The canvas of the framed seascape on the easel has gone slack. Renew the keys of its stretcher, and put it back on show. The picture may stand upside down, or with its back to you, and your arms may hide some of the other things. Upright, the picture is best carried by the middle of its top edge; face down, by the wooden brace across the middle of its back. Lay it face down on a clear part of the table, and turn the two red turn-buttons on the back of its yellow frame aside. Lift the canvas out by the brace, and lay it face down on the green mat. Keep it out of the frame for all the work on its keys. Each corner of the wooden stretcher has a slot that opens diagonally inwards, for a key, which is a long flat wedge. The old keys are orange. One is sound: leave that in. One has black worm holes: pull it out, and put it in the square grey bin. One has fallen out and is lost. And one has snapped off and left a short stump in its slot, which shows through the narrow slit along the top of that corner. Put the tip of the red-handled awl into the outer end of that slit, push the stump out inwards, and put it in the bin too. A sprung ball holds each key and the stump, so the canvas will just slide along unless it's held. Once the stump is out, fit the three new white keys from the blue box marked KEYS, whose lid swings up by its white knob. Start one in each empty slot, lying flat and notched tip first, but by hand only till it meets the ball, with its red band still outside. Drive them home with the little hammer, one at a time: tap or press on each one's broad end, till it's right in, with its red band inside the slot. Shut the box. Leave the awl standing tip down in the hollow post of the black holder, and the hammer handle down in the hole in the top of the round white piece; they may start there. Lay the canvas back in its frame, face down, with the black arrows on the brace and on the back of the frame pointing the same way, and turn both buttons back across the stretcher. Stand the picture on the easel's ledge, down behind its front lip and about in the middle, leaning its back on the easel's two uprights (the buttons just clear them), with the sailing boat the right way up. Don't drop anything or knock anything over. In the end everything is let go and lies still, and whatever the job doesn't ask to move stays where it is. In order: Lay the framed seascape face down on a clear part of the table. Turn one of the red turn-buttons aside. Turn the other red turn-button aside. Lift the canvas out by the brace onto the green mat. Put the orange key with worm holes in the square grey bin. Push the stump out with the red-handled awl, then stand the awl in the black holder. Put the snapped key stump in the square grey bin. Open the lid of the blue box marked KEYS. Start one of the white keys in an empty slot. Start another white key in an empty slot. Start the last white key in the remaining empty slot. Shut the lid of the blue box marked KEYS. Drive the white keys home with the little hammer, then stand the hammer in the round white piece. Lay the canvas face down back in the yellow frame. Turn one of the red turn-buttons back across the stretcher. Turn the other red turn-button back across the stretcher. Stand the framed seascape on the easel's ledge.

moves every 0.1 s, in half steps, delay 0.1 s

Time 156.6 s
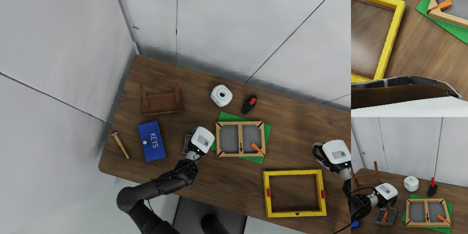C582 R645776252468594489468500595000e676754167 L525785266502600494573503568011e456751208

L497514492497488495494
L500510493496494498494
L498506494
hold
hold
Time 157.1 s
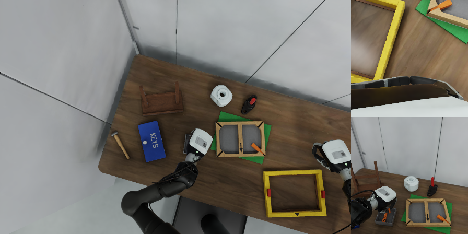C582 R645776252468594489468500595000e676754167 L524787264503600492569503572011e459758203

hold
L499516498
L500528500
L502532499e518536472
L501528497e522542467
L504524495
L501524494
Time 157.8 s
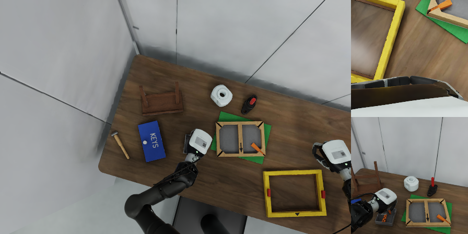C582 R645776252468594489468500595000e676754167 L524792264503600492569503572011e462763200

L501520497e522530474
L500516500e526534474
L502512496
L501508497
L499504498497500499514
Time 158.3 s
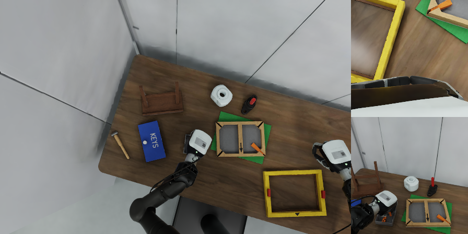C582 R645776252468594489468500595000e676754167 L524795264504600492569503572011e465768196

L500502500497500499506
hold
hold
hold
hold
L503498498500502500517
